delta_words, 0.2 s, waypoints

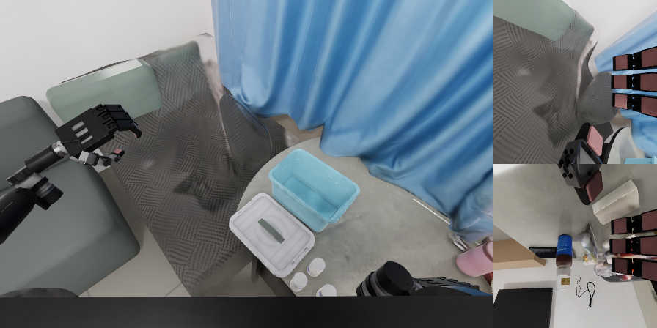R 594 852 54, 35 93 6, 81 -28 -51, 65, tips -28 91 161, -19 156 182, -24 180 159, -22 199 131. L -441 635 587, 86 51 -10, -21 17 -96, 69, tips -26 -97 158, -16 -169 179, -23 -192 155, -23 -209 125. Base. Camera 917, 1 79 61, 100 -1 0

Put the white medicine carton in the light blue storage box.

R right 32 up 4 tipaway 19 ccw 2 tipright 3 open 1i499501501m500500500r500500500 L down 1 tipaway 0 close 1t500500501i500500500m500500500r501499501 B500500500
